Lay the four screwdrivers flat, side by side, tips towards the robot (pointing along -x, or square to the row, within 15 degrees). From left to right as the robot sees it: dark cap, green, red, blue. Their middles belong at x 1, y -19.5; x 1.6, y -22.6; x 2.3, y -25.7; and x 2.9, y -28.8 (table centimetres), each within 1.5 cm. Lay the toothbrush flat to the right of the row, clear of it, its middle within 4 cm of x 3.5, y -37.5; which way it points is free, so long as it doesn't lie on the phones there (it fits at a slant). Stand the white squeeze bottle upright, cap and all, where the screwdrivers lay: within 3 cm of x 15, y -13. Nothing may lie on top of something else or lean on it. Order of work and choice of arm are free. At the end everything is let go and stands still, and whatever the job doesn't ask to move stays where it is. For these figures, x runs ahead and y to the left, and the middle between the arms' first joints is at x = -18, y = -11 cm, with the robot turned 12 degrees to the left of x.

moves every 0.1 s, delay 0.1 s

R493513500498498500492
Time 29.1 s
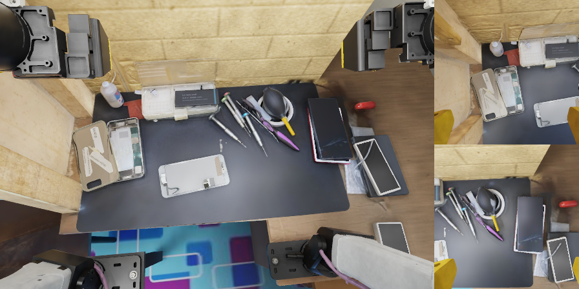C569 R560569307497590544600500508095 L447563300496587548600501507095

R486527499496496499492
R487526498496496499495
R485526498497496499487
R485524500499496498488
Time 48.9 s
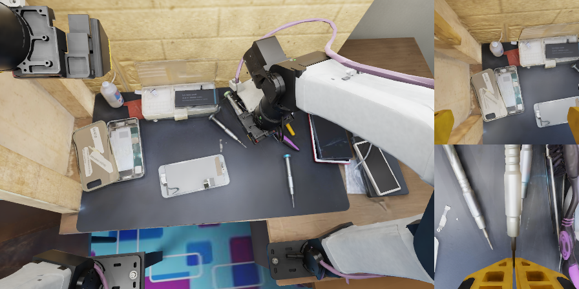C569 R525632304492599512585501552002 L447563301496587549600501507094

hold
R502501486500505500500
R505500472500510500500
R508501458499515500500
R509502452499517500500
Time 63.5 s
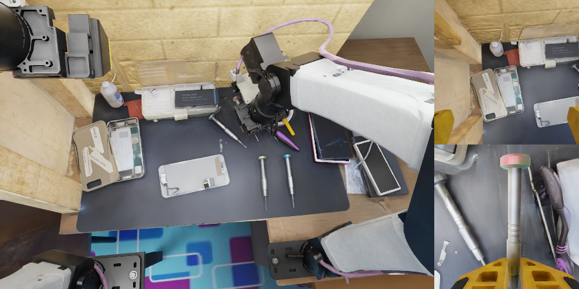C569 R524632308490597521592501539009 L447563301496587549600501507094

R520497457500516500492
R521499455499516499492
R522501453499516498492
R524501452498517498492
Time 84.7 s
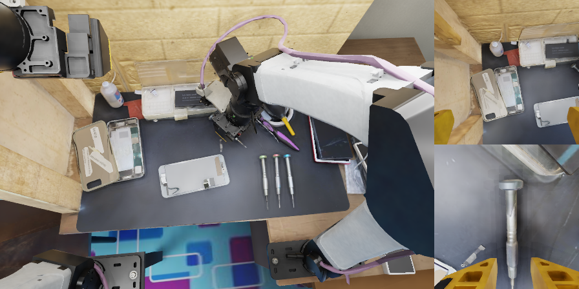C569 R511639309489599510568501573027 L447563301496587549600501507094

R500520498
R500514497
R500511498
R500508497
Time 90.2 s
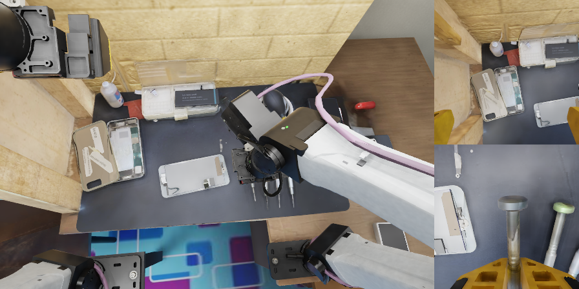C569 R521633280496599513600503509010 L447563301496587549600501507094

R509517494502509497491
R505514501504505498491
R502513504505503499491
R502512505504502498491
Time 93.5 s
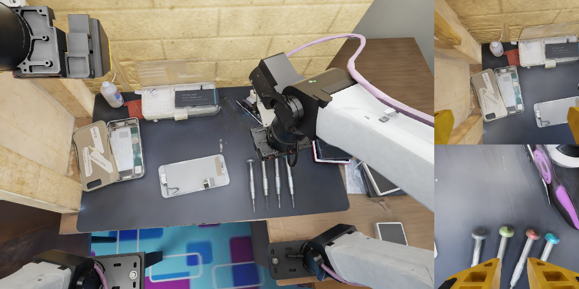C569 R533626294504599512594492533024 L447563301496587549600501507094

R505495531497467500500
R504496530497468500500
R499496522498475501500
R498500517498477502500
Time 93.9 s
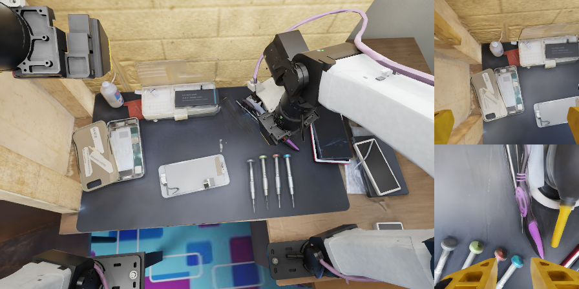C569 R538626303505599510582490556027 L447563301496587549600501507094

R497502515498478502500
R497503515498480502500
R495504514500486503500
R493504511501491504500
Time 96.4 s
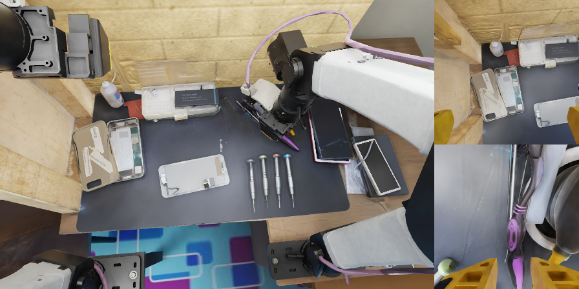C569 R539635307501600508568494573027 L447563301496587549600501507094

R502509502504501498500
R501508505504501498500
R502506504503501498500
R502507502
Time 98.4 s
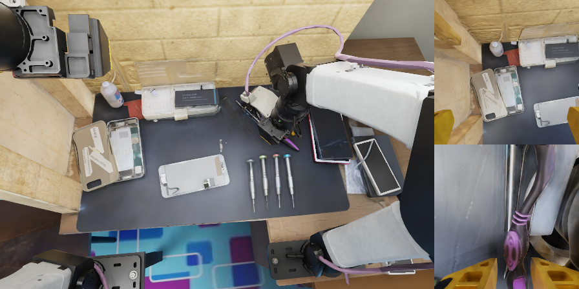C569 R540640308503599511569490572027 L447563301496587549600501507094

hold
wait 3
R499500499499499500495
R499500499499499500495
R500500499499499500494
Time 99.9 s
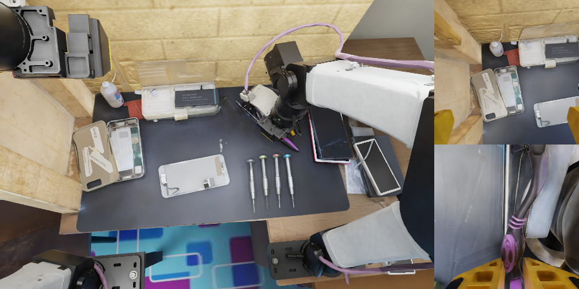C569 R539639309503599511569489572015 L447563301496587549600501507094

R501496498499503500500
R500490497499505500500
R500483497500506500500
R499469499501506500500
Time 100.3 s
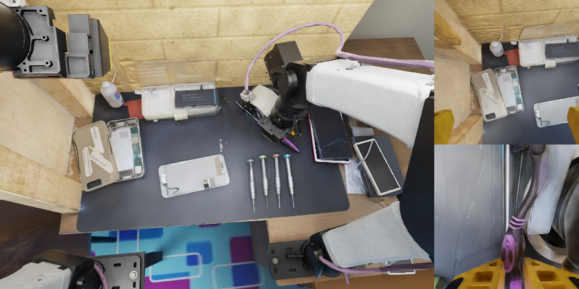C569 R540638308504600509570491571014 L447563301496587549600501507094

R499455501502505500500
R498460502503504501500
R499473500502503501500
R500489494
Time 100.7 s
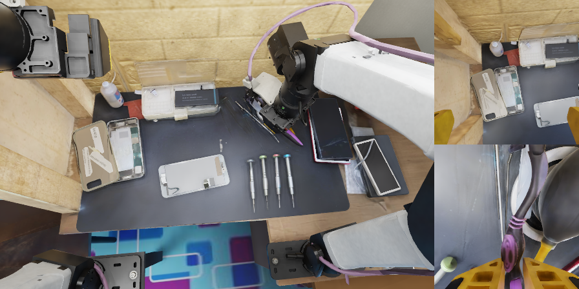C569 R539629310504599511572490568015 L447563301496587549600501507094

R500495494
R499495498
R499495500
R499495501
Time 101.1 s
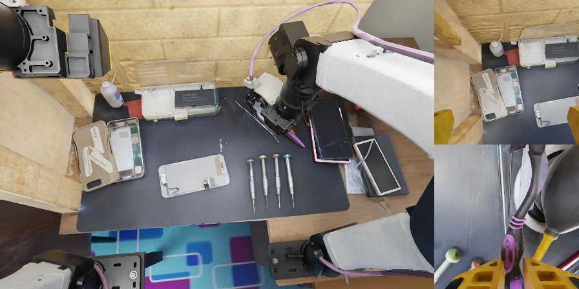C569 R539628308504600508573491568015 L447563301496587549600501507094

R499495501
R499496501
R499498501
hold
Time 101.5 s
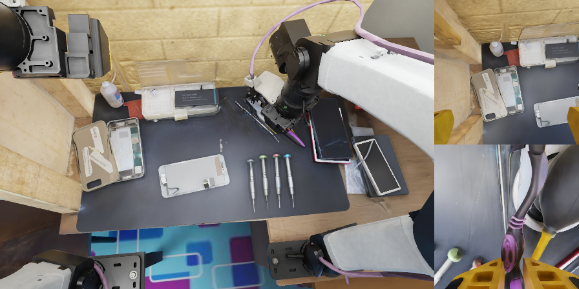C569 R539627308504599510574491567014 L447563301496587549600501507094

hold
hold
R509500490500499500490
R518500479499498501490
R527501468498498501490
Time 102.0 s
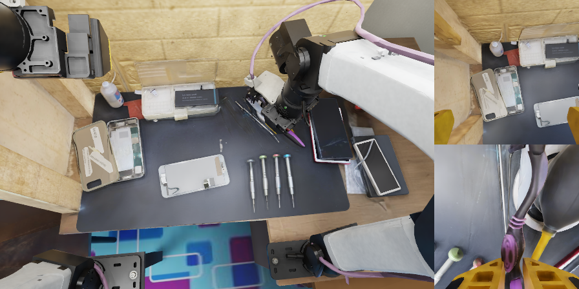C569 R540626306504599510573490567014 L447563301496587549600501507094

R532501464498497502490
R530503464496496502490
R528504462495495503490
R527505462495494503490
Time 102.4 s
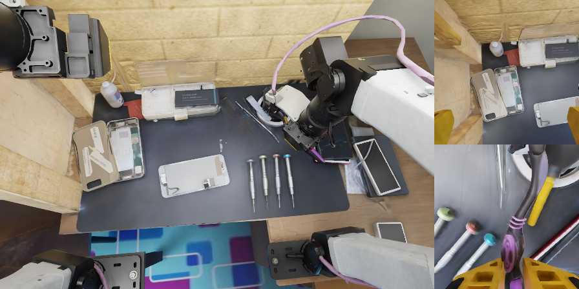C569 R551625296503599511574490567014 L447563301496587549600501507094

R526505460495494504490
R526504459495493504490
R525504459495493504490
R523505460494492504490
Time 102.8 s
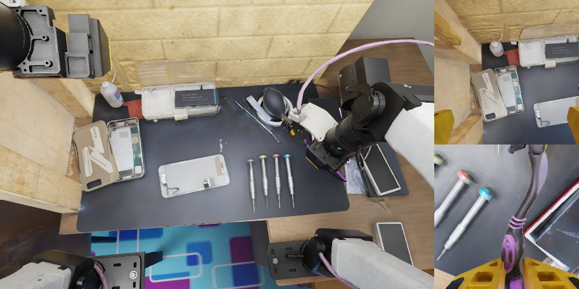C569 R561625285502599510574492567014 L447563301496587549600501507094

R522508459493491505490
R522510459493491505490
R517511463494491505490
R510516471495491505490
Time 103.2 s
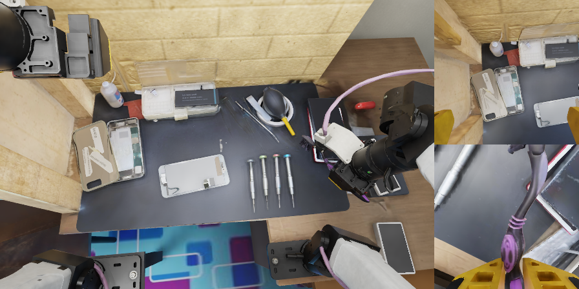C569 R571626274501600506574495568014 L447563301496587549600501507094

R504521478497491505490
R500527485497492505490
R499527493499494504490
R498522500501495503490
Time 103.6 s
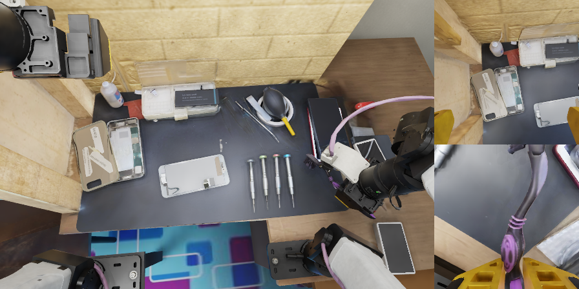C569 R572632268498600502570500572014 L447563301496587549600501507094

R499519502501497503490
R498517501501498503490
R498516500501499503490
R497516499500499503490
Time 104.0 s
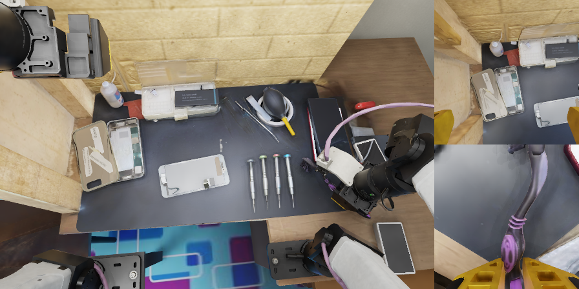C569 R573636268498600503568499573014 L447563301496587549600501507094

R497514499500500503490
R497511499500500503490
R496509498500500503490
R496507501499500504533
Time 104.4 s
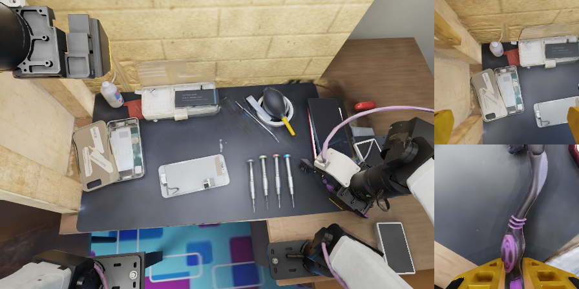C569 R573638269499600504568498573014 L447563301496587549600501507094

R497506503499500504533
R496506502499500504524
R497504502500500503500
R497502502
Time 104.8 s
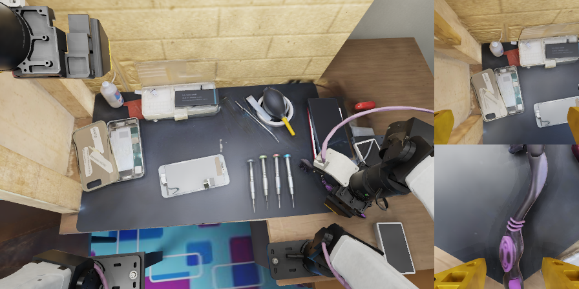C569 R573639269498600503568499573045 L447563301496587549600501507094

R497502501
R497502501
R497502501500500503500
R497502501
R498501501
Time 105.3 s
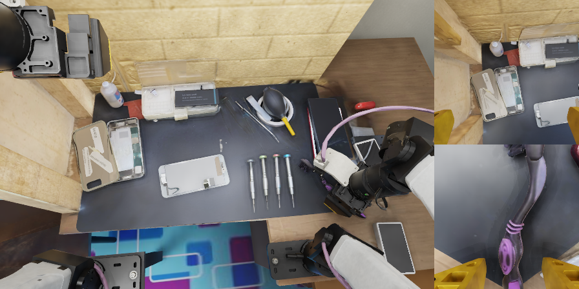C569 R572639269496600503568500573045 L447563301496587549600501507094

hold
hold
hold
hold
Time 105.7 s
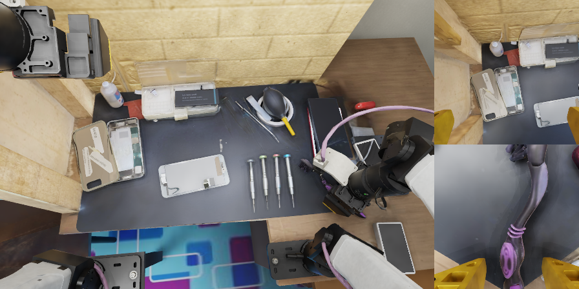C569 R572640269495600503568501573045 L447563301496587549600501507094

R500489500 L499514504503497501500
R501478500 L498528508507494502500
R500467500 L497539512510491503490
R498462497 L497536517515489503490
R495462492497500501500 L497530524519488502494
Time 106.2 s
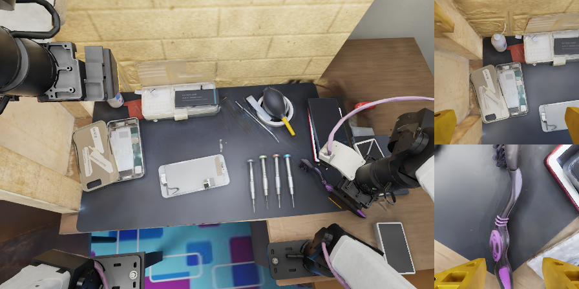C569 R574631273497600507568496573045 L447577300491587549599504511085

R492469491496504503506 L496528526521487502493
R491475492497507504506 L496528527521487502493
R490480493498510504500 L496528527521487502500
R490480497500513504508 L496527527521487502494
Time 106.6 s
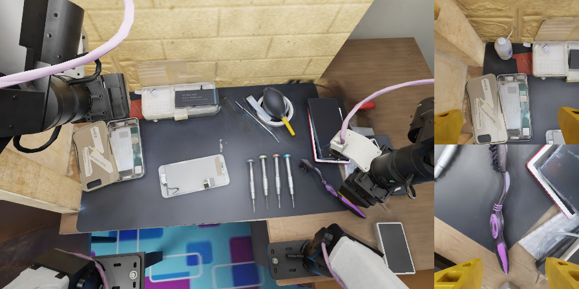C569 R573622273496600507572498570050 L446591303483580557598506521079

R490479501501515503508 L496526526522487502494
R490478504502517503505 L496525526522487502500
R490479505503518503508 L496526526522486502488
R491480505503519504508 L496528527521486502488
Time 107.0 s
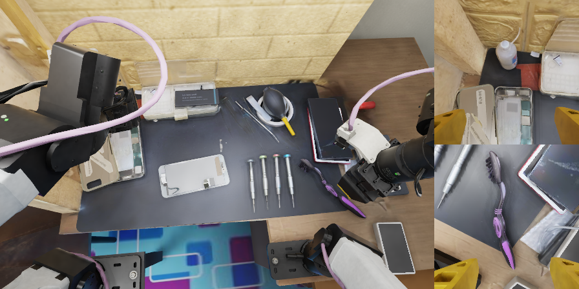C569 R571616275496599511581497559061 L445605307474571565595507531068

R492480505503520504500 L495529526521486502494
R492480506503520504508 L493526528521487502500
R491480507504520503508 L491523530521488501500
R492481507504519503505 L490520532521489501500
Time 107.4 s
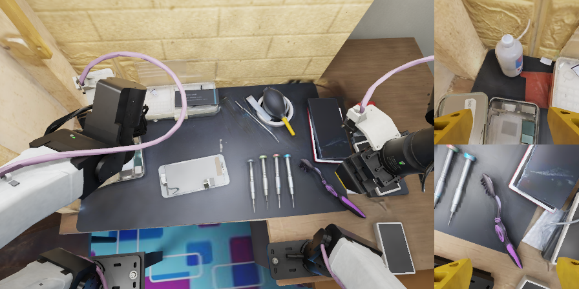C569 R570610278495599516590497544072 L444619312464562569591507541062

R492478509505522503508 L488515534518492500500
R493476510505523503508 L486509534515494499500
R494481508504519503505 L487499527512495499500
R494482507504519503508 L493493518509498499500
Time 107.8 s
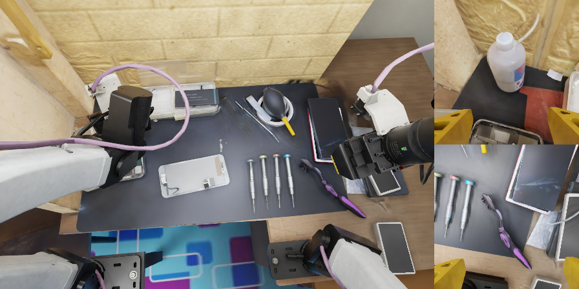C569 R567603282497597522596497527080 L440628320459555572588503547062

R495484506503519502508 L499490512507499499500
R495483507504517502505 L499492509505500500500
R498487505503514501500 L499495506503499500500
R500490504502513500507 L498496505
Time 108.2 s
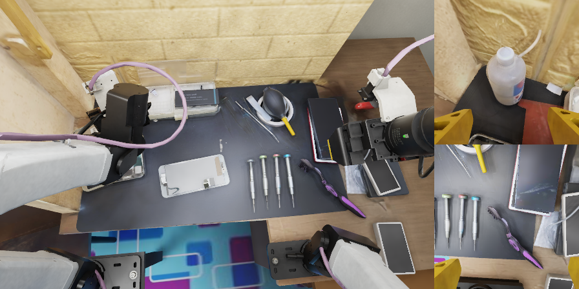C569 R565599284497597525599500512087 L441626322460553575588501547062

R500491503502511500507 L498497505
R500490504502511499500 L498497504
R502490504502510499500 L498497504
R502490504502510498500 L499498502
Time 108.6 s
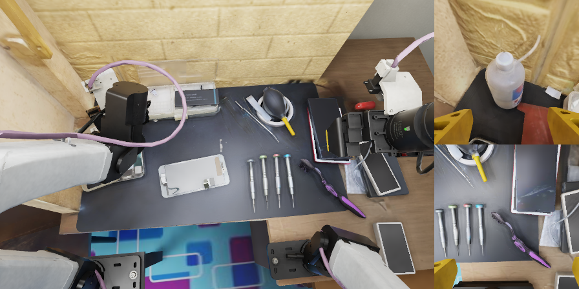C569 R564597286497596527600502503093 L440625322459552575588500548062

R503491504502510498500
R503494503501507498500
R504496501501505498500
R504498501500503497500
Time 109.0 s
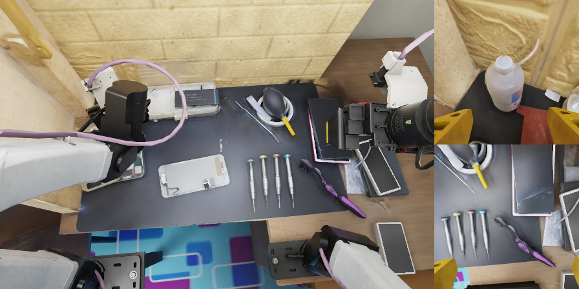C569 R563595287498596529600503497093 L440625323459551575588500548062

R504498500500502497500
R504498500500502497500
R504498500501502497500
R504498501501501497500
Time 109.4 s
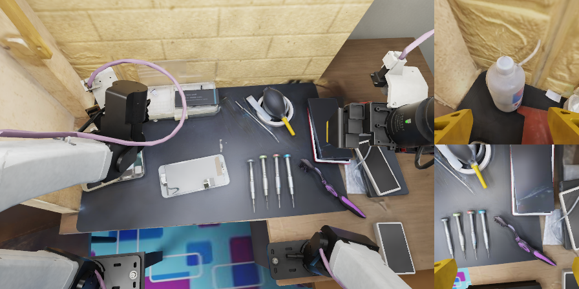C569 R564595287499596528600502495093 L440625323459551575588500548062

R502498501
R502498501
R501498501
hold
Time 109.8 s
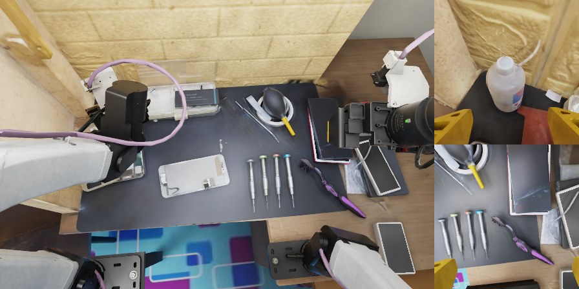C569 R564595287500596528600501495093 L440625323459551575588500548062

hold
L493506508
L487510517
L484513524
L488511527501503499500
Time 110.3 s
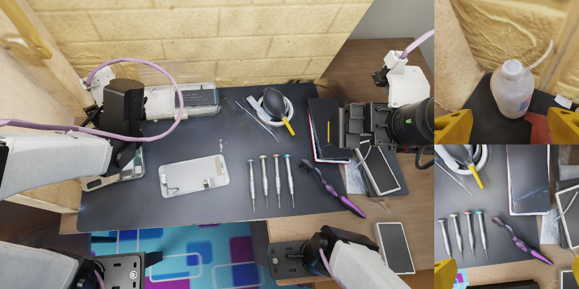C569 R564594286501596529600501495093 L435629326455552573586503551062

L495506525503504498492
L499503521503505498492
L503499512503504498495
L505497506502504498500
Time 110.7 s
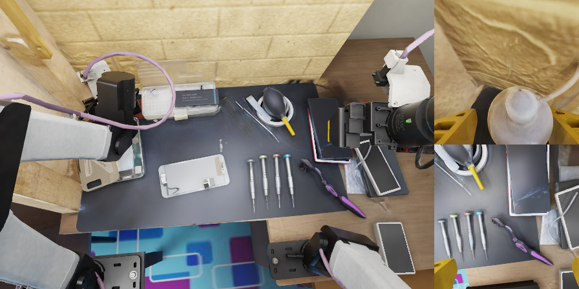C569 R564594287501596529600501495093 L433631332456552573587502550055

L505497502502503498500
L505498502501503498500
L505498502502502498477
L505498502501502498477
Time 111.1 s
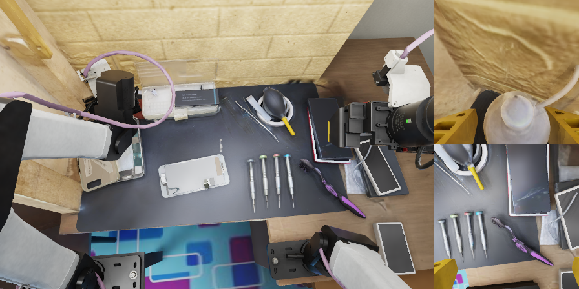C569 R564594287501596529600501495093 L433631332457552574587502549044

L504498501501502498488
L504498501501502498494
L504498501501502498494
L503498501501502498494
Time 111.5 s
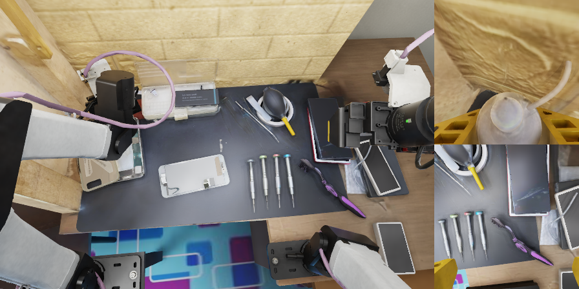C569 R564594287501596529600501495093 L433631332458552574587502549038

L503491499501501499504
L503484498
L504472494
L505465490
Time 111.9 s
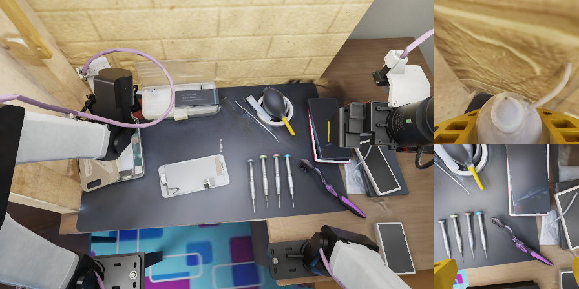C569 R564594287501596529600501495093 L434627332460551576588499547038

L510466484
L513469480
L507483483497497502500
L499495487496496502500
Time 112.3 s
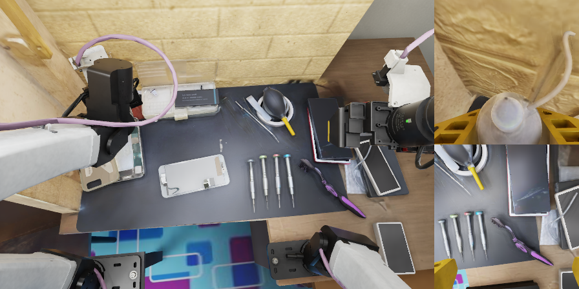C569 R564594287501596529600501495093 L440616329463550579590497544038

L493501493497495502500
L493501495498495502500
L493498497499495502500
L494497498500495502500
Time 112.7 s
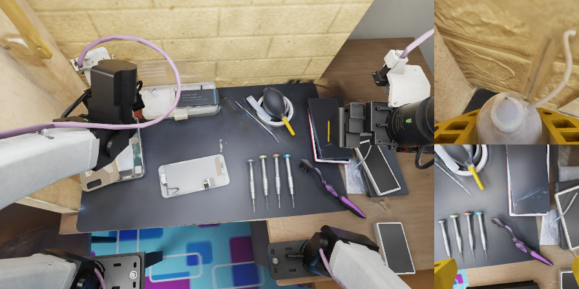C569 R564594287501596529600501495093 L440617327463552577590498544038

L495496499500496502500
L496496501501498502500
L498498500
L499499500
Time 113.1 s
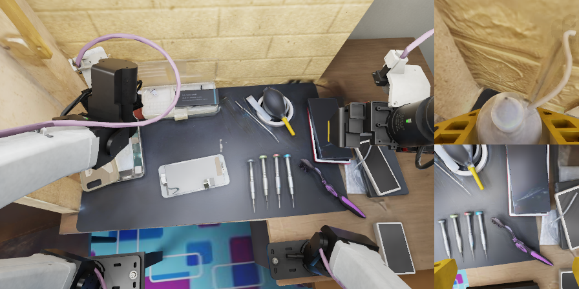C569 R564594287501596529600501495093 L438616327459552575588500548038

hold
hold
hold
L515500496500503500500
L530500491500505500500
